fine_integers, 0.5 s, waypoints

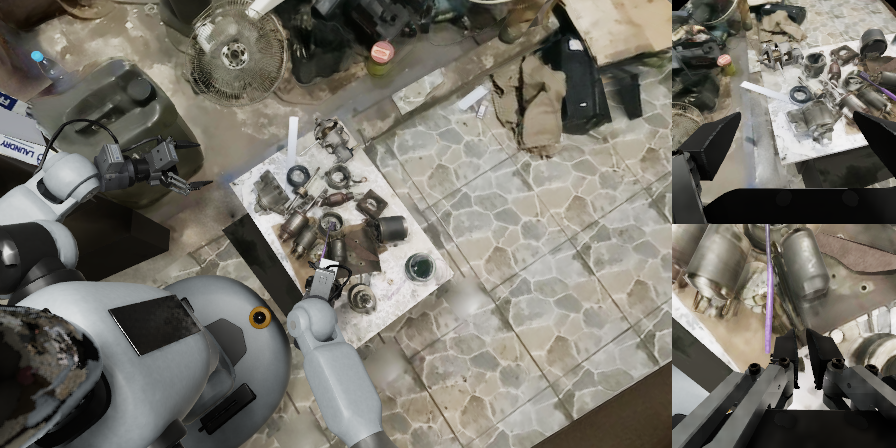R 377 -54 76, 35 25 -90, 60 -80 1, 12. L 298 325 257, 79 -23 -57, -29 -96 -1, 98. Camera 306 -146 1288, 14 15 -98, 79 -62 2
37721,-5396,7573,-27886,-9384,-6314,1234,29784,32530,25711,26547,-3968,13843,9840

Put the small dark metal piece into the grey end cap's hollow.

33288,-9224,5483,-27787,-9427,-6234,2794,29784,32530,25711,26547,-3967,13843,9840
